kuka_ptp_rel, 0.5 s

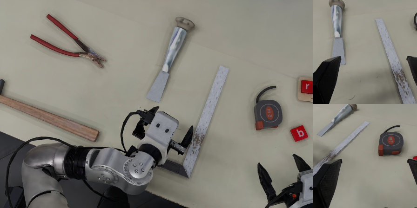R joints 3 -47 -19 -22 44 40 38, 288 -197 106, 71 59 -38, 57 -80 -17, 82. L joints -40 42 -48 -40 -86 27 79, 295 47 113, 86 -17 -49, -19 -98 1, 81. Camera 104 12 941, 25 9 -96, 36 -93 0

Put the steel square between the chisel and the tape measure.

END
